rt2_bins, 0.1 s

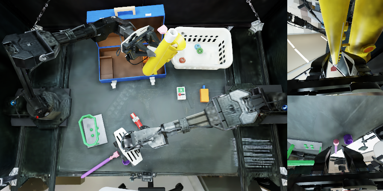R -207 115 56, -25 37 -90, -84 -55 1, 32. L 150 -45 292, -64 -76 14, 69 -65 -32, 39. Camera -136 -5 860, 22 2 -98, -1 -100 -2

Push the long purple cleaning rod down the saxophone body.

0 128 128 127 127 128 127 115 128 128 128 128 128 128 137
